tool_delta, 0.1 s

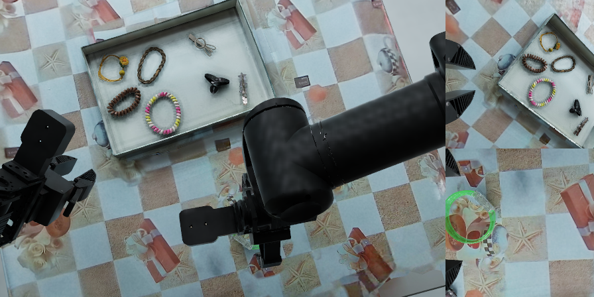R 54 985 91, -6 100 -1, -19 0 98, 94. L -221 904 161, 23 90 37, 84 1 -55, 26. Camera 1018, 0 98 21, 100 0 0

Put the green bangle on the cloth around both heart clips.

R501498504500500498499 L495503497499500502501
